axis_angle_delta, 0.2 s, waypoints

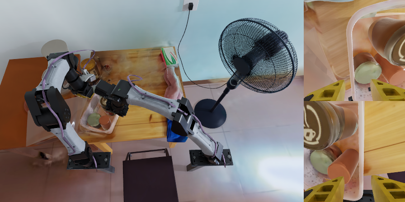R 210 167 145, 9 29 -95, -29 -91 -30, 32. L 300 322 146, -17 -18 -97, -30 -93 23, 30. Camera -132 -3 900, 47 -1 -89, -2 -100 0

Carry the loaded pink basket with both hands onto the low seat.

right position: 0.0 0.4 -2.2; rotation: 0.29 -0.25 -0.92 0.4; gripper: 3.1
left position: -0.2 0.2 -2.5; rotation: -0.58 -0.82 -0.06 0.3; gripper: 3.0
